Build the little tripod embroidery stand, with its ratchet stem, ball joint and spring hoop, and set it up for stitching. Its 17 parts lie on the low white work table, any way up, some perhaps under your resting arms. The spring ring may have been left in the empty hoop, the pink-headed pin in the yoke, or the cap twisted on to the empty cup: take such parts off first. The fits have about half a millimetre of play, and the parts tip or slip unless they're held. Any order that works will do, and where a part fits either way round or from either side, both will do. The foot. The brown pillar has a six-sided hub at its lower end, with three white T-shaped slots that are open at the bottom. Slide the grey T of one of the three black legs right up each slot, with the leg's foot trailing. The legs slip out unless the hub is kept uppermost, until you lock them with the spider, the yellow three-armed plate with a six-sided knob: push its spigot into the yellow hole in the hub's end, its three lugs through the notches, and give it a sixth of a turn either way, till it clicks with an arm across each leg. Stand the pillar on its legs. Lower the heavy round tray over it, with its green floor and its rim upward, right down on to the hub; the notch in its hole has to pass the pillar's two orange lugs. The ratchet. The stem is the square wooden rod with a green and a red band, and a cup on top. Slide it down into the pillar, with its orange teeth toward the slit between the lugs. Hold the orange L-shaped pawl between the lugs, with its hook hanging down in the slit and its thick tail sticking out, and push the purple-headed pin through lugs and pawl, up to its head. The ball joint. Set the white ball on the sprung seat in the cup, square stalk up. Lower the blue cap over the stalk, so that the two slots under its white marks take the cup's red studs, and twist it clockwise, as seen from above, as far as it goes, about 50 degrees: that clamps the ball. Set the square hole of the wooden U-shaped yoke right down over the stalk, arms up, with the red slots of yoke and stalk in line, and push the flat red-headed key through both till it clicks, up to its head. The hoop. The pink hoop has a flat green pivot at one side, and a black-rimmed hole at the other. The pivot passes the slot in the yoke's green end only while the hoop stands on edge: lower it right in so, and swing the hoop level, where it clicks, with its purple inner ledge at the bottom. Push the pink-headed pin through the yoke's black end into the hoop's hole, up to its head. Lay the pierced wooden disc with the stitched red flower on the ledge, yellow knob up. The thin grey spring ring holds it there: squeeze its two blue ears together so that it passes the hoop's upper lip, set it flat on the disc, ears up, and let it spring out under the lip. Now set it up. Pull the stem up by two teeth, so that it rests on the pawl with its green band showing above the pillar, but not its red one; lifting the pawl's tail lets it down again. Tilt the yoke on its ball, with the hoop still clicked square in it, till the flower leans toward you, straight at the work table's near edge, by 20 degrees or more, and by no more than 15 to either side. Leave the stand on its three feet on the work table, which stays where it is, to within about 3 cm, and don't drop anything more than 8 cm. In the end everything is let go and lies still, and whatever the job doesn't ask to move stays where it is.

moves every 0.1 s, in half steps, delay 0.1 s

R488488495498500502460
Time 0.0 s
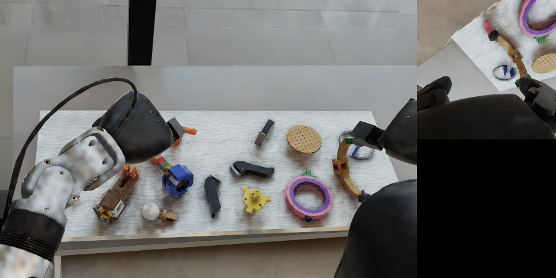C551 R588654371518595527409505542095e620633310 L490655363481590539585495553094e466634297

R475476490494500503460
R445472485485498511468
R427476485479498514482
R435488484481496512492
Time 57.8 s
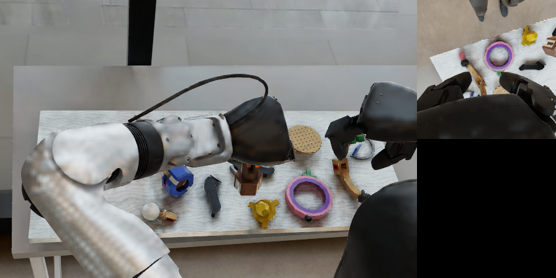C551 R572649366492599493402493517040e614628322 L535651362511591539599487504023e479606321

L528492456460496474490
L526496456460496474490
L526498456460496474490
L524496458460494472490
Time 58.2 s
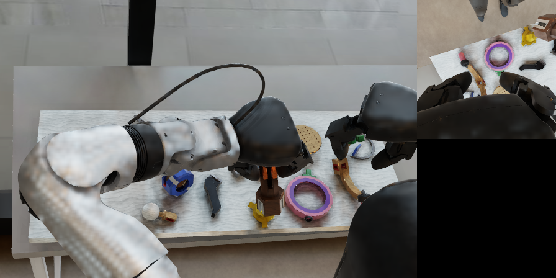C551 R572649366492599493402493517040e614628322 L539649355524595519596473511023e478607321

L524494460460494472490
L522492462463494470490
L522490462463494470490
L519488464463496470490
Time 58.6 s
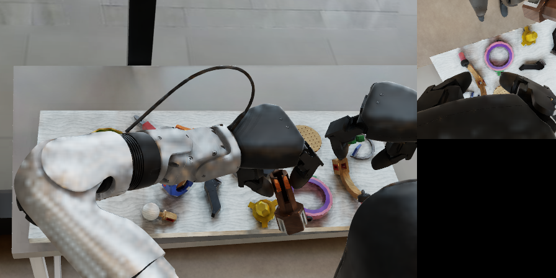C551 R572649366492599493402493517040e614628322 L543648350539592500589462523023e477609320

L519486466465496469490
L515484469465494469490e487526493
L513482471465494469490e487526491
L510480475467494467490
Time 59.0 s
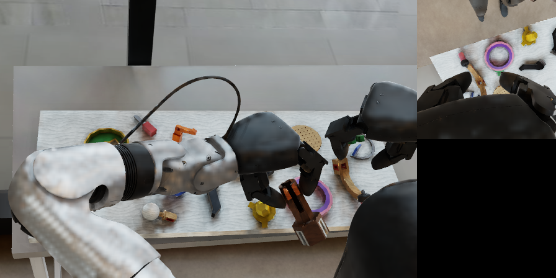C551 R572649366492599493402493517040e614628322 L545645345556581484580452537023e475612319

L510478475469494467490
L504478478467492465490
L502478480467492465490
L498480482469492465490
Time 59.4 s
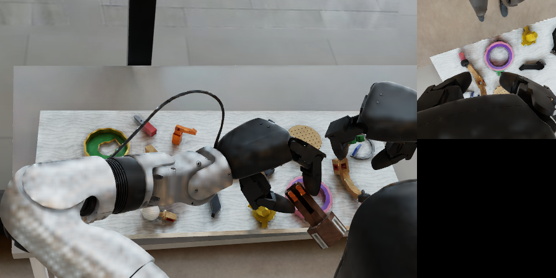C551 R572649366492599493402493517040e614628322 L546642343572565474567446551023e473615317

L493480483471492465490
L487480487471490463490
L485480489471490463490
L481482492473490461490
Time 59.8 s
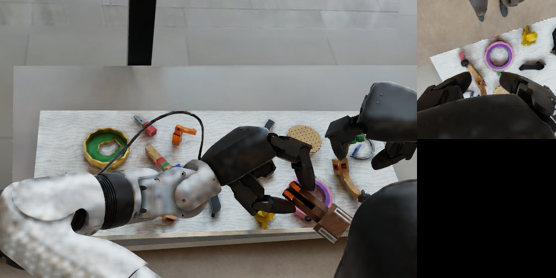C551 R572649366492599493402493517040e614628322 L543639341585544471551444565023e471618314

L476482494475488462490
L468486497475486462490
L464488499477484464490
L458494498477482462490
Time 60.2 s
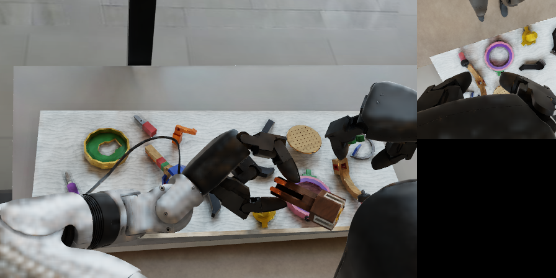C551 R572649366492599493402493517040e614628322 L538637342595520475532445577023e469622311

L452498498479480462490
L446504497479480464490
L442506497481478464490
R495486489500498500483 L434512494483476464490
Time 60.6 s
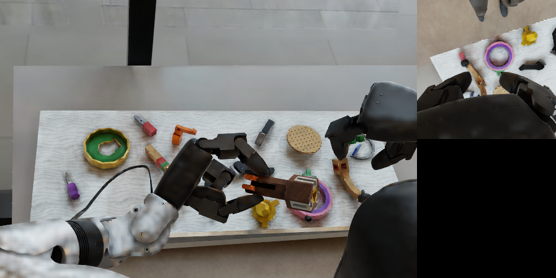C551 R572649366492599493402493517040e614628322 L529637343599497488509450586023e467626306

R490474479498498502483 L430516492483474466490
R467468463497494506488 L427522489485474468490
R450470451495490506494 L427524487487474471490
R454478458495490506500 L445520487490482477490
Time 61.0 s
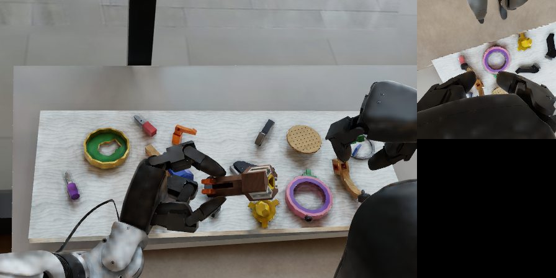C551 R568645361491599492401493514028e615627321 L516640342598479507485457589023e465629300

R447490465496490504500 L457520486493486483490
R436502472498488502500 L461522484493486485490e499522472
R430508474498486500500 L461526484491486485490e499524470
R429520481500486496500 L477512490495492489490
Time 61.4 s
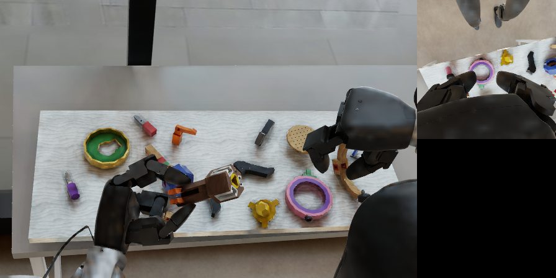C551 R557643355489599489401490506028e613629323 L508644341594471519471463588023e465632297

R429528487503486494500 L493502493
R430530492505484492500 L501504492
R434536500507484491500 L501504490
R435542508507484491500 L501506490
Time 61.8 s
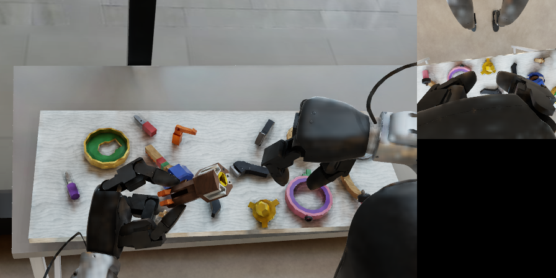C551 R544647352492599489400492495028e605633329 L506644341593469520469463587023e465633295

R439544512509486491500 L503504492
R442548519511484489500 L503504494
R444554523513484489500 L502504496
R449554525511484489500
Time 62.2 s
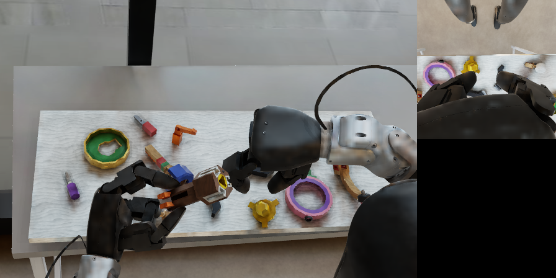C551 R532655354497600493401496485028e595635334 L507644340593469519469464588023e465634295

R461554531511488489500 Le499506488
R471550531509490491500 Le499506486
R477544528509492493500 L500496504
R482536522507492495500 L500494504
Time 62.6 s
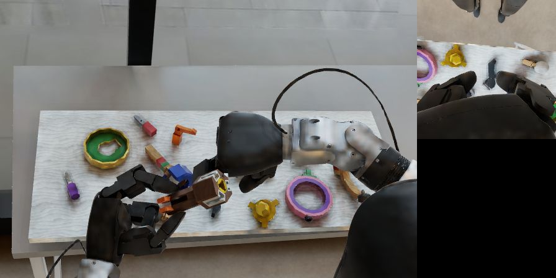C551 R526664359501600498402501479028e586635336 L507645340593469519470464588023e465634293

R487526515507492495500
R493522509504494496500
R495520506504496496500
R496518504
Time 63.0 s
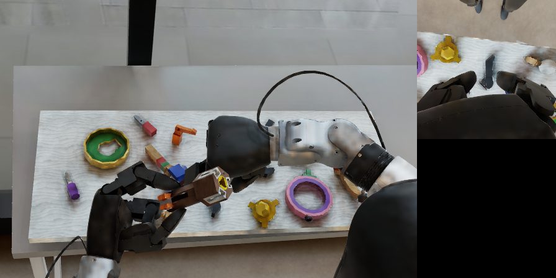C551 R525668361503600499403503477028e582635337 L507644340593469519470464588023e465634293

R494518501
R496518502
R496518500
R496514500
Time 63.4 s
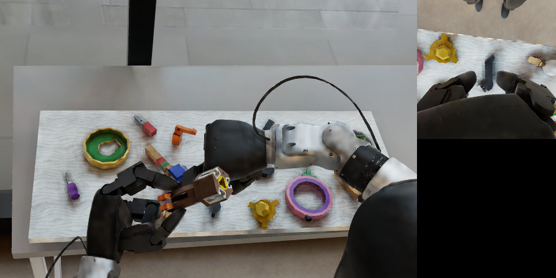C551 R524671362503600500403503477028e580636337 L507644340593469519470464588023e465634293

R496510498
R496504498
R496502496
R496502496
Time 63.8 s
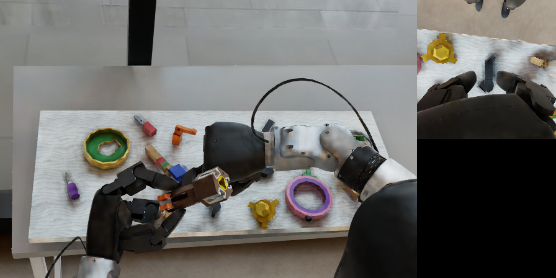C551 R524672362503600500403503477028e580636337 L507645340593469519470464588023e465634293

R496502496
hold
hold
hold
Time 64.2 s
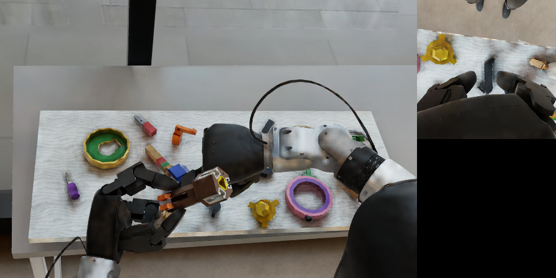C551 R524672362504600500403504476028e580636337 L507645340593469519470464588023e465634293

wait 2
R500510502
R502524504500502500500
R504528504
R506528503
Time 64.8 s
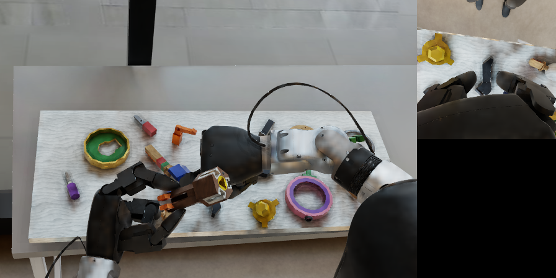C551 R524675362503600501403504475027e579636337 L507645340593469519470464588023e465634293

R504522502
R504518502500504500500
R504514500
R504512500
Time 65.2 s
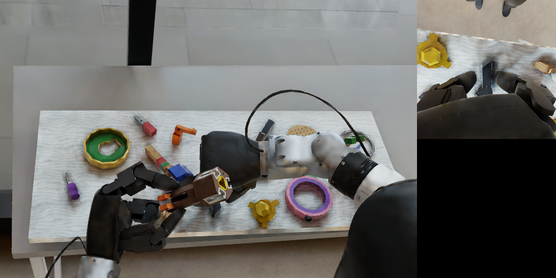C551 R524677362503600501403504477027e578637336 L507645340593469519470464588023e465634293

R502508500
R504506500
R502504500498500500475
R502504498498500500475
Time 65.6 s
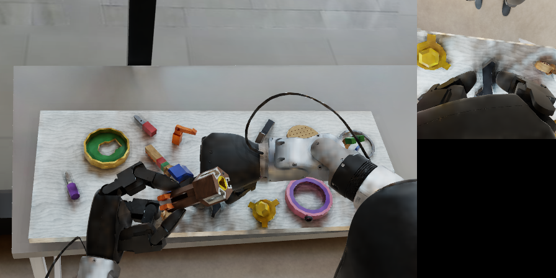C551 R524678362503600501403503477018e578638336 L507645340593469519470464588023e465634293

R504506500498502498485
R504504500500502498491
R504504500500502498491
R502504500500500500491
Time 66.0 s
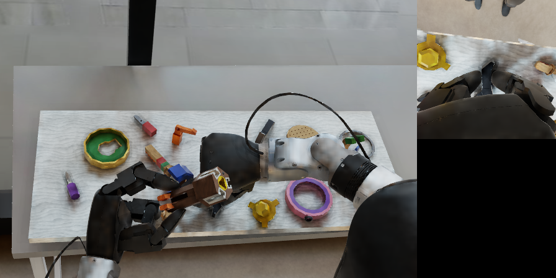C551 R524678362503600501403503477012e578638336 L507645340593469519470464588023e465634293

R502496500
R502490500
R502480498
R498472498
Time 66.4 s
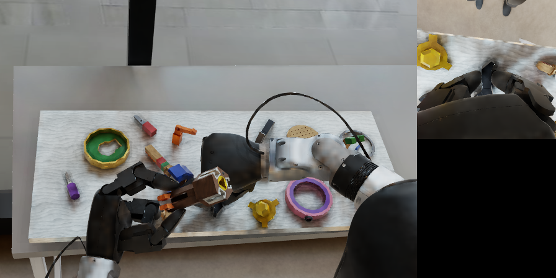C551 R525678362505600502403506477012e579637336 L507645340593469519470464588023e465634293

R492456497
R490448497
R490458499
R490472497
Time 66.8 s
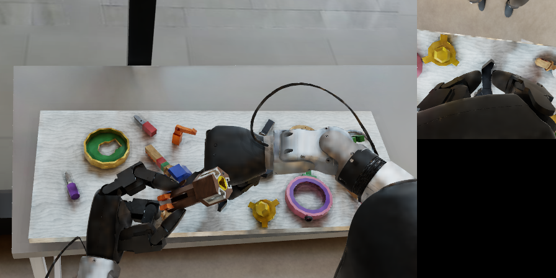C551 R525672362505600501403506477012e581636337 L507645340593469519470464588023e465634293

R492484499
R490486499
R492488501
R492488501
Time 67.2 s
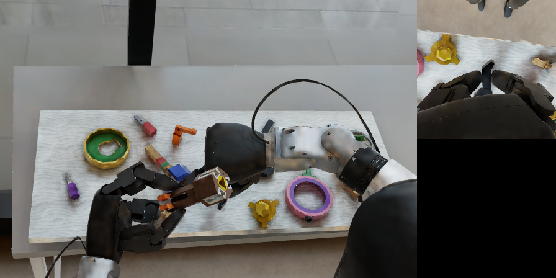C551 R525672362505600501403505477012e581636337 L507645340593469519470464588023e465634293

R494490499
R496494500
R496496500
hold
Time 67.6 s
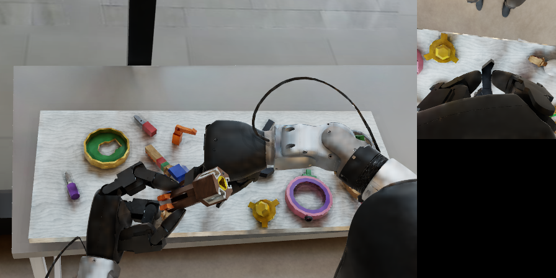C551 R524670362503600501403504477012e581636337 L507645340593469519470464588023e465634293

hold
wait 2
R502480500492504499491
R506460501486506501491
R512442499474510504491
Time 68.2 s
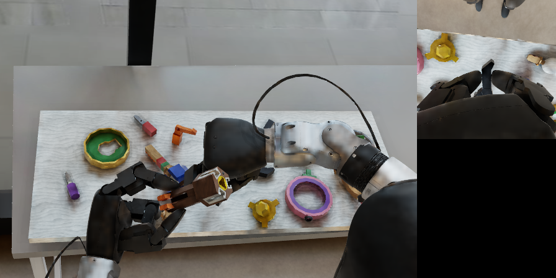C551 R524667362503600498402503478012e581634337 L507645340593469519470464588023e465634293

R516436497465514505491
R516434495459516504491
R519436494457516504491
R518442496457516504491
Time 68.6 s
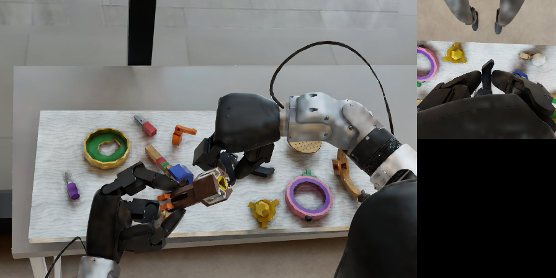C551 R527656362500597476401497487012e581631338 L507645340593469519470464588023e465634293

R520444498457518504491
R520446498457518504491
R520448498457518504491
R518450498457518504491
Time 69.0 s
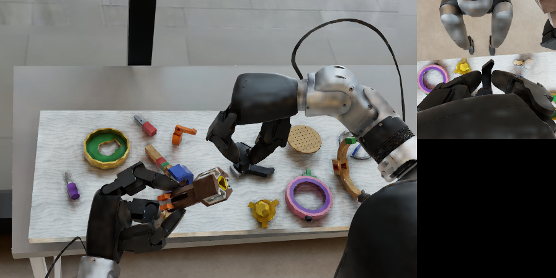C551 R530646362494588453400493499012e582628339 L507645340593469519470464588023e465634293

R520450498457518504491
R520452498457516504491 Le501506490
R520452498457516504491 Le501506488
R518454498457516504491
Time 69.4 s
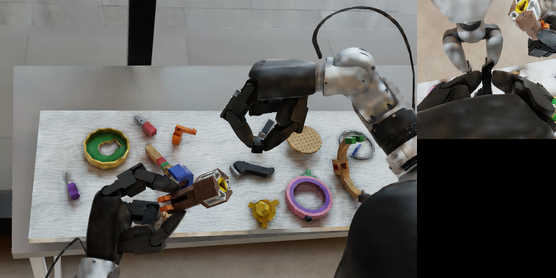C551 R533638361486573433401491511012e584626339 L506645339593469520470465589023e465635292

R520456498458518502491 L502496502
R518456496458516502491
R518456496460516502491
R516458495460516502491
